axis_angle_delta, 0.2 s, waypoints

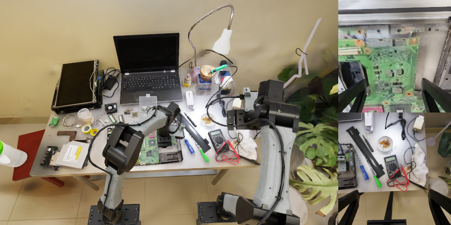R 266 -277 312, 46 -1 -89, -1 -100 0, 98. L 336 17 29, 3 2 -100, -100 -7 -3, 77. Camera -84 4 904, 56 -2 -83, -3 -100 0

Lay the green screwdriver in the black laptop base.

right position: 0.0 0.0 0.0; gripper: 9.8
left position: 0.5 -0.4 2.4; rotation: -0.62 -0.78 0.09 3.6; gripper: 7.8
